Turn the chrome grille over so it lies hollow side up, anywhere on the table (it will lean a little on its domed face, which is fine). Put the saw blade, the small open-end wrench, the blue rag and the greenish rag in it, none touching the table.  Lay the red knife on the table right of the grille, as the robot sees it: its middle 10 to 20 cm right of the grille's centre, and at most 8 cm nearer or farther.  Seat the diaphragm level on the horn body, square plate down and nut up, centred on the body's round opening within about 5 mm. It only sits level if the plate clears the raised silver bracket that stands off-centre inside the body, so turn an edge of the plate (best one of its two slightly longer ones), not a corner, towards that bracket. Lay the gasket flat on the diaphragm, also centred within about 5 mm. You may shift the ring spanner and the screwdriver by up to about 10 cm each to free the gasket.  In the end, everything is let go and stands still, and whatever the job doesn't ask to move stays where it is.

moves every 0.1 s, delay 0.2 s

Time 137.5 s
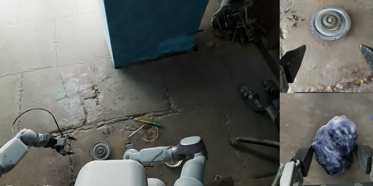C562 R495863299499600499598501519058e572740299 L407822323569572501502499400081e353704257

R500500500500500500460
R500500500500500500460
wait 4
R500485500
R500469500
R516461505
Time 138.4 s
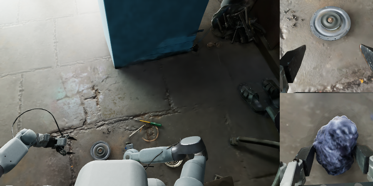C562 R495862299499600498598501519056e573739298 L407822323569572501502499400081e353704257

R532463508
R555478510e554475484
R562490510e555476475
R569498509
R568498509
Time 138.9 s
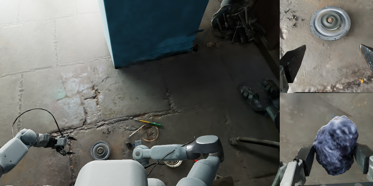C562 R512849302499600499598501520056e590729296 L407822323569572501502499400081e353704257

R569497511
R570498511e538470470
R570498511e533472469
R570499512
R549516508
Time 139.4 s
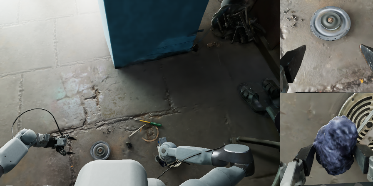C562 R547848305499600499598501520056e611715282 L407822323569572501502499400081e353704257

R529533506
R510529499
R507517498
R501506500
R499503499
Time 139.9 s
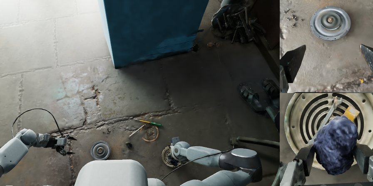C562 R564857308499600499598501519056e614712277 L407822323569572501502499400081e353704257

R500501498
hold
hold
hold
hold
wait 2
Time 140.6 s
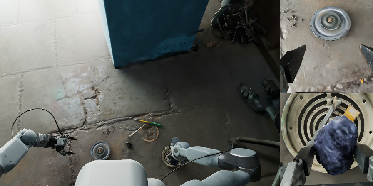C562 R564858308499600499598501519056e614713277 L407822323569572501502499400081e353704257

hold
R500500500500500500522
R500500500500500500522
R500500500500500500519
R500500500500500500507
hold
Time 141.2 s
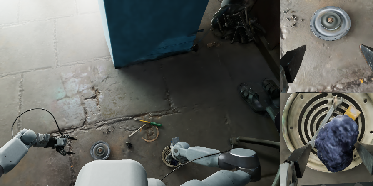C562 R564858308499600499598501519072e614712277 L407822323569572501502499400081e353704257

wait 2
R500477500
R499453501
R474456512
R448471519
R431488521
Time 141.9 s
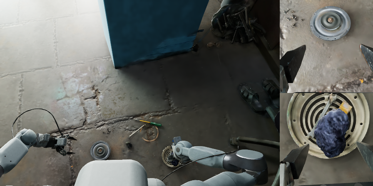C562 R564848307500600498598500519076e616709276 L407822323569572501502499400081e353704257

R433497523
R432501524
R435502525
R435503526
R435504526
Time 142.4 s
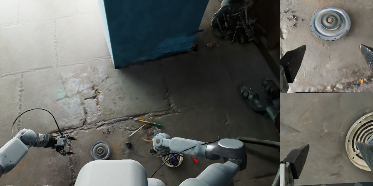C562 R532844317499600498598501520076e602718290 L407822323569572501502499400081e353704257

R436509526
R437513525
R439518524
R440521522
R467514515
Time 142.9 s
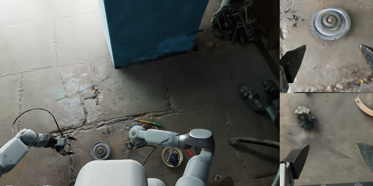C562 R498848328498600498598502520076e577730304 L407822323569572501502499400081e353704257

R492505508
R506502504
hold
hold
R501514502
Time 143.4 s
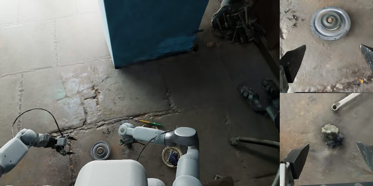C562 R487853334499600499598501520076e562735307 L407822323569572501502499400081e353704257

R501528505
R502527502
R504519501
R501509501
R501504500
hold
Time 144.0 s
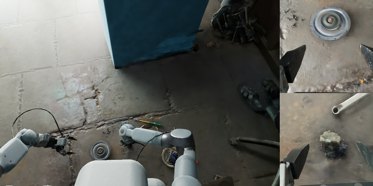C562 R487862335499600499598501519076e558738306 L407822323569572501502499400081e353704257

hold
R500500499500500500460
R500500499500500500460
R500500499500500500460
R500500500500500500460
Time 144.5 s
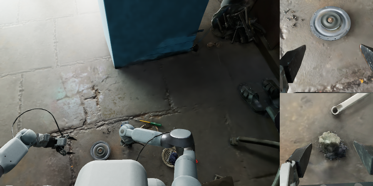C562 R487862335499600499598501519058e558738306 L407822323569572501502499400081e353704257

R500500500500500500463
R500500500500500500467
R500500500500500500467
R500500500500500500467
hold
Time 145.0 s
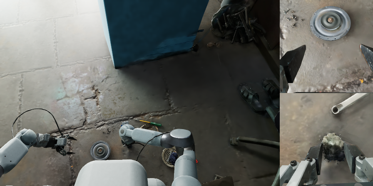C562 R487862335499600499598501519033e559737306 L407822323569572501502499400081e353704257

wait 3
R500485500
R500470500
R508455503
R516449502
R541467498
R556486494
R570497491
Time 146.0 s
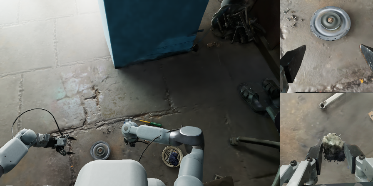C562 R494847334500600498598501519033e571731306 L407822323569572501502499400081e353704257

R567497490
R566496491
R567497492
R568497492
R569497492
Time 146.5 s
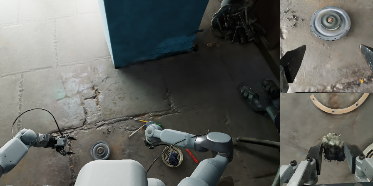C562 R528845328499600499598501519033e597721296 L407822323569572501502499400081e353704257

R565504492
R560510493e522478482
R535526495e503495498
R516539500
R501530501
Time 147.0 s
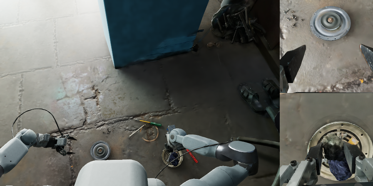C562 R559848323499600498598502519033e612710284 L407822323569572501502499400081e353704257

R504518496
R504509494
R500504497e498498505
Re499496505
hold
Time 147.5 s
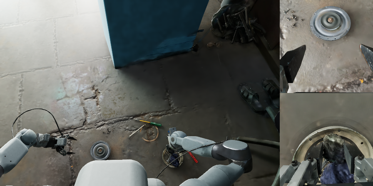C562 R561858323499600498598501519031e608714286 L407822323569572501502499400081e353704257

R500499503
R500499503
R499499502
R499499502
hold
hold
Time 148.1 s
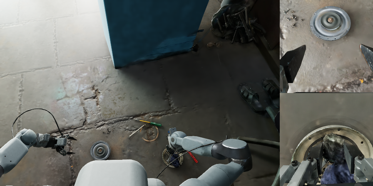C562 R561858323499600498598501519031e608714287 L407822323569572501502499400081e353704257

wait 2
R500500500500500500516
R500500500500500500516
R500500500500500500514
R500500500500500500505
hold
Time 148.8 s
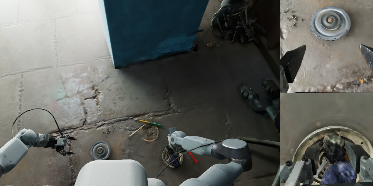C562 R561858323499600498598501519043e608713287 L407822323569572501502499400081e353704257

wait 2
R500476500
R499451500
R479456510505488504500
R457474517508476508500
R445492514509469510500
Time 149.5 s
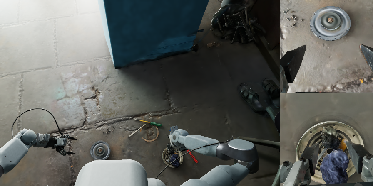C562 R561847324499600500598501522045e611708286 L407822323569572501502499400081e353704257

R445501517510467509500e483498524
R446507515510467509500e478500529
R451509518510467508500
R452517519510468508500
R446523522510468508500
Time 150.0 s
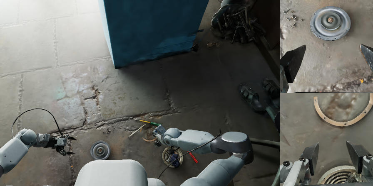C562 R534844335479597513569505572045e606707294 L407822323569572501502499400081e353704257

R471517513506482504500
R497509505501496500500
R508505498
R502502497
R501502497
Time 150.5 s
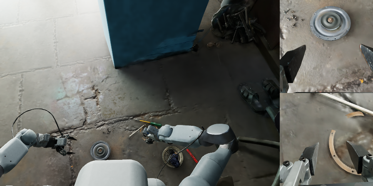C562 R518850343466593515541501591045e595710304 L407822323569572501502499400081e353704257

R501502497
R501501497
hold
hold
hold
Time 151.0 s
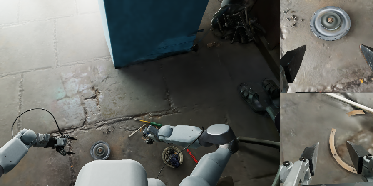C562 R518850343467593514542501591045e595711304 L407822323569572501502499400081e353704257

hold
R500516500500500500484
R499531500500500500484
R500532500500500500488
R502524502
R502514503
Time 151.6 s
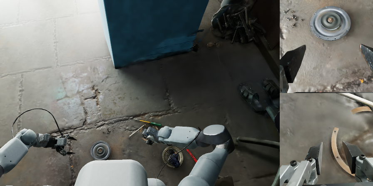C562 R517857342466593514541502591032e592715304 L407822323569572501502499400081e353704257

R500508502
R500504502
hold
hold
hold
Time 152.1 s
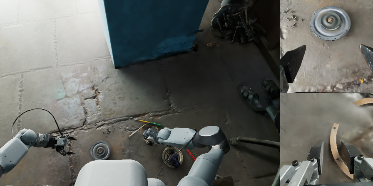C562 R518863342466593514542501591030e589719304 L407822323569572501502499400081e353704257

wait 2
R500500500500500500469
R500500500500500500469
R500500500500500500479
R500500500500500500490
R500500500500500500490
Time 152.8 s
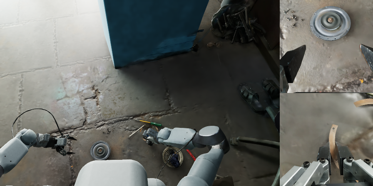C562 R518863343466593514542501591010e589719304 L407822323569572501502499400081e353704257

R500500500500500500490
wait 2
R500494499
R501489499499500499490
R505483497494500494490
R507480495489500489490
R502479498487499488490
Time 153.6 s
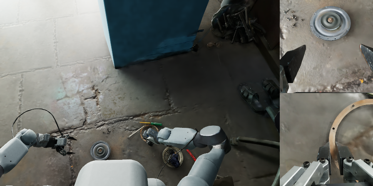C562 R519861341469594511542503591010e589717305 L407822323569572501502499400081e353704257

R498480500486499488490
R500482503487500488490
R502482506487500488490
R504484505487500487490e442469534
R504484507488500486490e422461536
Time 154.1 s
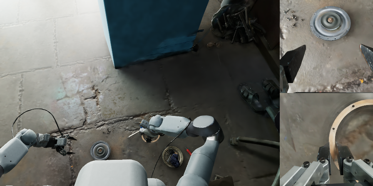C562 R520852337488598485543519588010e580709315 L407822323569572501502499400081e353704257

R515487504494498490490
R523492499500499495490
R521482488505501503490
R511468485509500509490e539453496
R503474489506500507490e521463498
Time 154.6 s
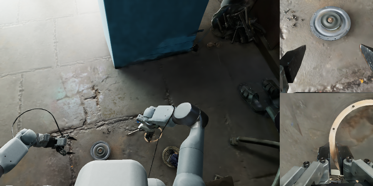C562 R525846335501596473546524585010e562697325 L407822323569572501502499400081e353704257

R501489492
R500499497
hold
R500499502
R500499502
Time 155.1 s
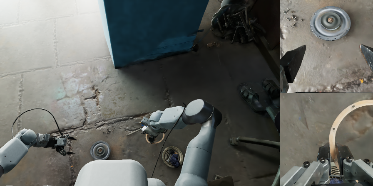C562 R526839332495598479545521587010e571687324 L407822323569572501502499400081e353704257

hold
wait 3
R471500490504489507490
R443500480509479514490
R426498469509474518490
R427499468508474517490
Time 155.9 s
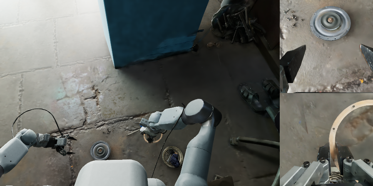C562 R520839332491598484535518592010e570687325 L407822323569572501502499400081e353704257

R429502469508474517490
R428503469509475517490e487528499
R431507470506483512490e486538497
R429510470502492507490
R428513474501496503490
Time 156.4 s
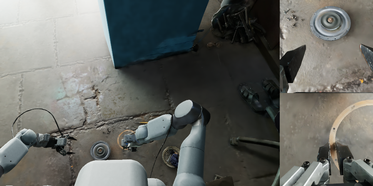C562 R483840321468594493487503599010e560695326 L407822323569572501502499400081e353704257

R430516476e465548489
R431518476e467553483
R430519475
R456510485
R486504497
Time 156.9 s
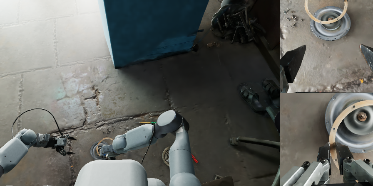C562 R448847309465593493481501598010e544714323 L407822323569572501502499400081e353704257

R504503505
hold
hold
hold
hold
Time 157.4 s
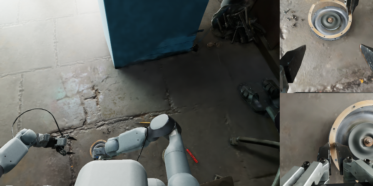C562 R441849307464593493481501598010e537720320 L407822323569572501502499400081e353704257

R499507499
R498513499
R499512498
R499508499
R498503500
R498501500e503505497
R498499500
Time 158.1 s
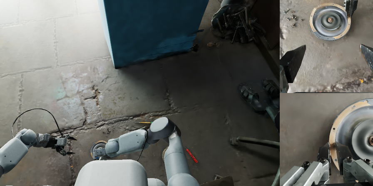C562 R441853307465593493481501598010e537724318 L407822323569572501502499400081e353704257

hold
hold
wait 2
R499500500500500500514
R499500500500500500511
R500500499500500500509
